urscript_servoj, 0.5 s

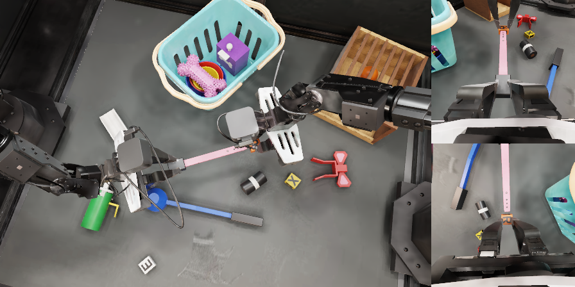R joints -20 10 24 22 44 -64, 89 -61 67, -18 32 -93, 87 50 0, 25. L joints -21 4 54 99 41 -137, 1 91 72, 41 -71 -58, -86 -50 1, 23. Camera -115 -29 700, 28 8 -96, 24 -97 -1
servoj([-0.3473, 0.1788, 0.4221, 0.3884, 0.7685, -1.1233]) # right
rq_move(164) # right
servoj([-0.3750, 0.0652, 0.9492, 1.7324, 0.7239, -2.3962]) # left
rq_move(171) # left

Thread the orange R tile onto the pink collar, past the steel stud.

servoj([-0.3468, 0.1771, 0.4129, 0.4093, 0.7654, -1.1362]) # right
rq_move(255) # right
rq_move(255) # left
